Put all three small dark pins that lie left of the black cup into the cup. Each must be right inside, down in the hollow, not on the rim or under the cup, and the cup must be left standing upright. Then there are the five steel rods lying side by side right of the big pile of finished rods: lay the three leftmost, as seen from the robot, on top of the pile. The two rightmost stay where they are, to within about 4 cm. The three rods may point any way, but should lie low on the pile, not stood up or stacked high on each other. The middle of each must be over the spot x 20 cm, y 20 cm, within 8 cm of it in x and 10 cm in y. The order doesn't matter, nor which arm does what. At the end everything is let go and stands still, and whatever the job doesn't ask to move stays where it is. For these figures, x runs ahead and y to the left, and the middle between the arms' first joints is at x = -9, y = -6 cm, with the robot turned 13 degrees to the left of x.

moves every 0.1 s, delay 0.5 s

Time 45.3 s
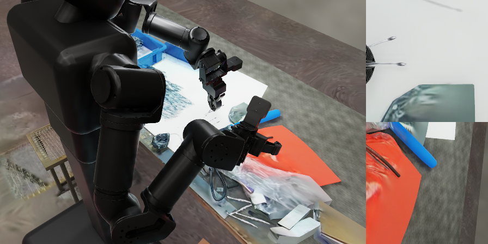C545 R563691424547559566581501442094e468677349 L535727497510599508557500418004e454639517

L501499501
L501498501
L501498501
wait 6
L487500506
L473499512
L476501511500499500497
L477500508
L472499510500499500497
L466500516
L477501508
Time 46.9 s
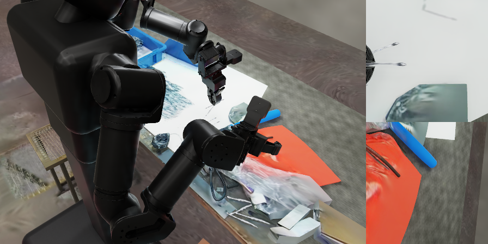C545 R563691424547559566581501442094e468677349 L532722499511599508557500418004e451637521

L477500508500499500497
L472499511
L466500516500498500497
L477500509e478493513
L476500509e478491512
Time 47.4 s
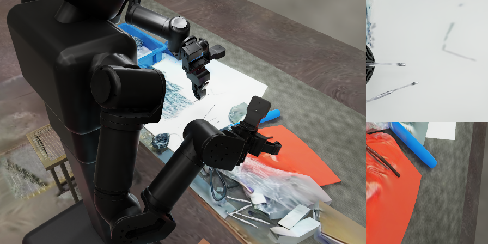C545 R563691424547559566581501442094e468677349 L519722506511599508559500419004e437638532

L471499511500499500497
L465501517
L476501509
L476501509500499500497
L471500510
